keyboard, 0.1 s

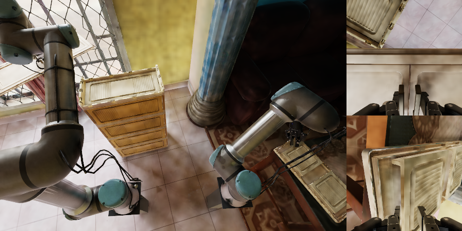R 816 1069 444, 0 66 -75, 31 -72 -63, 30. L -617 515 652, -36 87 34, -70 -1 -72, 37. Camera 1628, 0 84 54, 100 0 0

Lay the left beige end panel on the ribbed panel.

R> f1 s1 L> x36
